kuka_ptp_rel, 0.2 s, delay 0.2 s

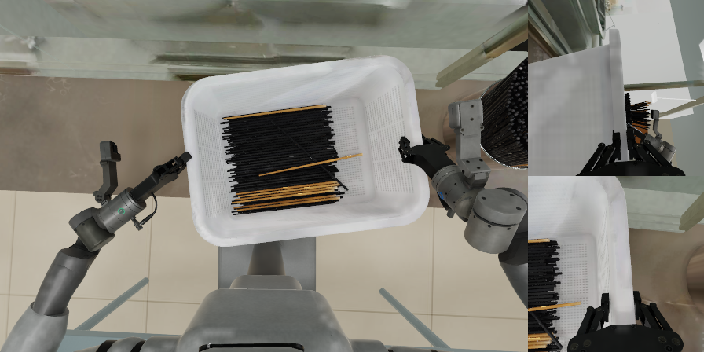R joints 92 95 -85 -130 132 51 -48, 397 -313 179, 59 8 -81, 13 -99 0, 29. L joints 47 60 -25 -126 -145 31 -9, 356 169 191, 63 -78 -1, 1 0 100, 8. Camera 295 -6 837, 3 2 -100, 1 -100 -2

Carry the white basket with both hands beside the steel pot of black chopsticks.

R: PTP_REL {A1 0.02, A2 0.65, A3 0.04, A4 0.29, A5 -0.03, A6 0.37, A7 -0.21}
R: GRIP(0.0)
L: PTP_REL {A1 -3.45, A2 1.92, A3 3.78, A4 0.66, A5 -0.45, A6 -1.27, A7 -0.59}
L: GRIP(0.0)
